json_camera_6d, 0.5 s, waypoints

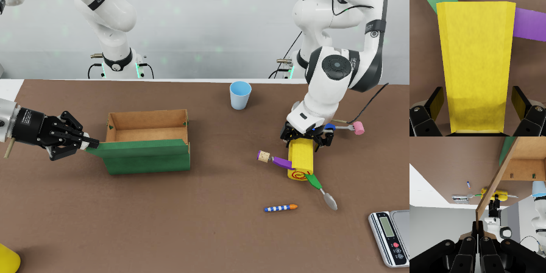R -261 16 749, 87 27 42, -6 -78 62, 3. L 308 36 1026, 0 59 81, -98 -16 11, 87. Camera 896, 0 -59 -81
{"right": {"position": [-0.261, 0.016, 0.749], "rotation": [-0.497, 0.560, 0.662, -0.058, -0.783, 0.619], "gripper": 0.003}, "left": {"position": [0.308, 0.036, 1.026], "rotation": [-0.195, 0.794, -0.576, -0.981, -0.159, 0.112], "gripper": 0.087}}

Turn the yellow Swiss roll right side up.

{"right": {"position": [-0.262, 0.016, 0.750], "rotation": [-0.497, 0.562, 0.661, -0.057, -0.781, 0.622], "gripper": 0.001}, "left": {"position": [0.308, 0.033, 1.025], "rotation": [-0.190, 0.794, -0.578, -0.982, -0.154, 0.112], "gripper": 0.029}}
